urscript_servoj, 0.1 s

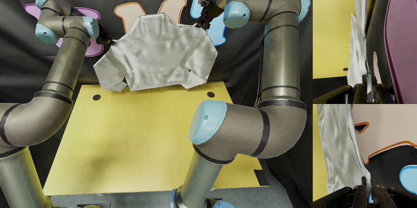R joints 74 -68 46 -100 -68 85, 775 -265 558, 57 23 -79, 82 -16 55, 9. L joints 86 -58 45 -101 -129 -287, 778 189 471, 26 -65 -71, 97 17 20, 9. Camera 15 -21 901, 61 -3 -79, -4 -100 1
servoj([1.2842, -1.1825, 0.8081, -1.7467, -1.1848, 1.4917]) # right
rq_move(230) # right
servoj([1.4972, -1.0060, 0.7924, -1.7614, -2.2559, -5.0097]) # left
rq_move(228) # left

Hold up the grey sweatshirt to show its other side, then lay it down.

servoj([1.2878, -1.1461, 0.7743, -1.7461, -1.1873, 1.4948]) # right
rq_move(255) # right
servoj([1.4986, -0.9693, 0.7643, -1.7726, -2.2532, -5.0194]) # left
rq_move(254) # left
